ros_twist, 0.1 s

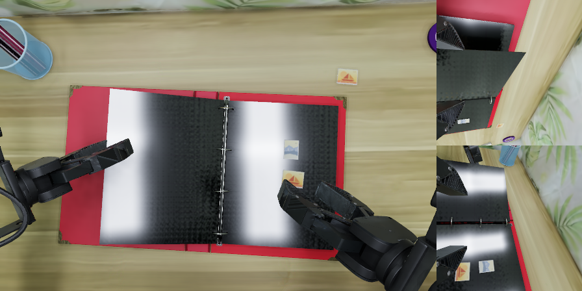R 275 -111 194, 46 51 -73, -4 -81 -59, 71. L 343 193 102, 41 -66 -63, -4 -71 71, 71. Camera 308 -8 720, 6 4 -100, 0 -100 -4

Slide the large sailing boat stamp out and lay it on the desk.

right_twist: {linear: {x: -0.001, y: -0.108, z: -0.106}, angular: {x: -0.24, y: -0.03, z: -0.06}}
right_gripper: {position: 0.070}
left_twist: {linear: {x: -0.045, y: 0.030, z: -0.136}, angular: {x: 0.01, y: 0.00, z: -0.02}}
left_gripper: {position: 0.070}
